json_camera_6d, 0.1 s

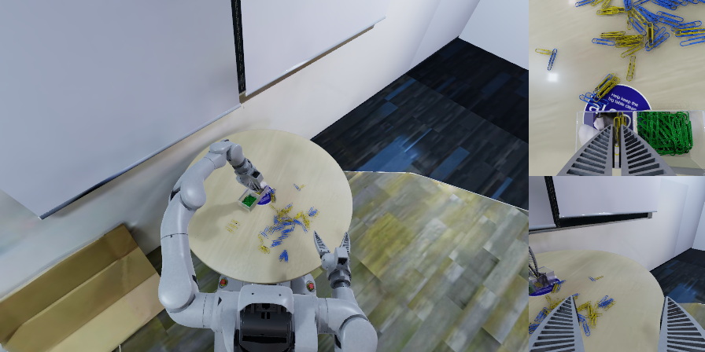R 273 239 1231, 3 -59 81, 100 4 -1, 119. L -36 64 1479, 30 51 81, -58 77 -27, 7. Camera 1317, 0 -56 -83
{"right": {"position": [0.273, 0.239, 1.231], "rotation": [0.026, -0.807, -0.591, 0.999, 0.039, -0.009], "gripper": 0.119}, "left": {"position": [-0.036, 0.064, 1.479], "rotation": [0.757, 0.385, -0.527, -0.579, 0.770, -0.269], "gripper": 0.007}}

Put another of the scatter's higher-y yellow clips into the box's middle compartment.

{"right": {"position": [0.273, 0.239, 1.231], "rotation": [0.026, -0.807, -0.591, 0.999, 0.039, -0.009], "gripper": 0.119}, "left": {"position": [-0.036, 0.064, 1.479], "rotation": [0.757, 0.387, -0.526, -0.580, 0.769, -0.268], "gripper": 0.013}}
